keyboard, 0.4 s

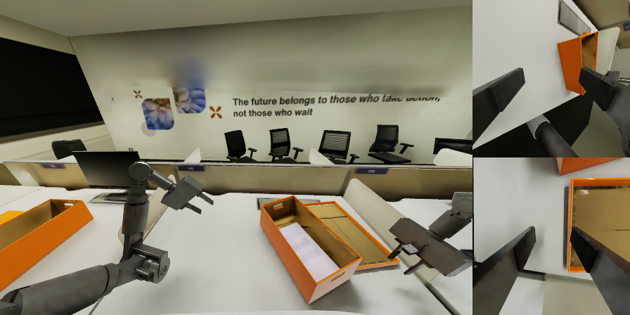R 658 641 312, -26 97 -2, -8 0 100, 48. L -162 474 479, 64 75 15, 76 -65 1, 77. Base. Head 0 24. Camera 771, -1 42 91, 100 2 0

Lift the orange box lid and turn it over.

L> x1 B 20 5 0.3
